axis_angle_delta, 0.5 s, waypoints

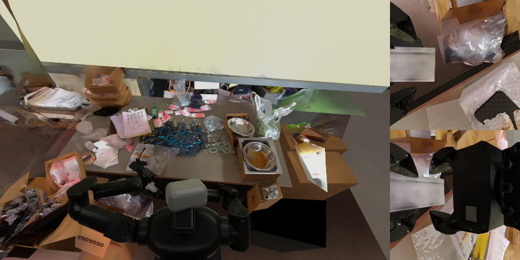R 317 257 115, 47 71 -52, 83 -56 0, 57. L 339 292 111, 14 20 -97, 83 -56 1, 78. Camera -102 -27 1261, 64 -2 -77, 0 -100 2

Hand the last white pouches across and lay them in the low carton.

right position: 0.1 0.1 0.6; rotation: 0.88 -0.43 -0.21 0.4; gripper: 4.4
left position: 0.0 0.0 0.0; gripper: 4.4
